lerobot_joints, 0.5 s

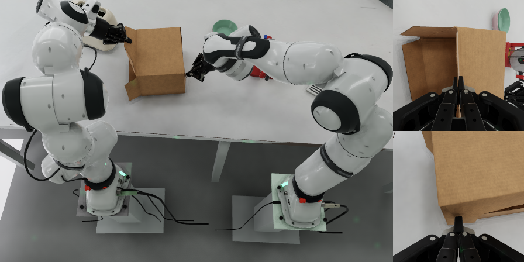R joints 29 5 17 -129 62 153 -94, 395 81 109, 1 65 -76, 100 -2 0, 0. L joints 42 -18 -34 -138 -60 113 34, 495 336 174, 24 -65 -73, 6 -74 67, 4. Camera -313 19 1129, 41 2 -91, 6 -100 1
{"right_j1.pos": 29.4, "right_j2.pos": 4.7, "right_j3.pos": 16.5, "right_j4.pos": -129.3, "right_j5.pos": 62.5, "right_j6.pos": 152.9, "right_j7.pos": -94.4, "right_grip.pos": 0, "left_j1.pos": 41.6, "left_j2.pos": -18.4, "left_j3.pos": -33.6, "left_j4.pos": -137.7, "left_j5.pos": -60.2, "left_j6.pos": 113.5, "left_j7.pos": 34.1, "left_grip.pos": 4}

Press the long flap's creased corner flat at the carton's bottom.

{"right_j1.pos": 31.1, "right_j2.pos": 9.2, "right_j3.pos": 17.4, "right_j4.pos": -125.5, "right_j5.pos": 61.8, "right_j6.pos": 156.4, "right_j7.pos": -92.2, "right_grip.pos": 0, "left_j1.pos": 41.4, "left_j2.pos": -18.1, "left_j3.pos": -34.0, "left_j4.pos": -137.7, "left_j5.pos": -60.5, "left_j6.pos": 113.9, "left_j7.pos": 34.5, "left_grip.pos": 0}
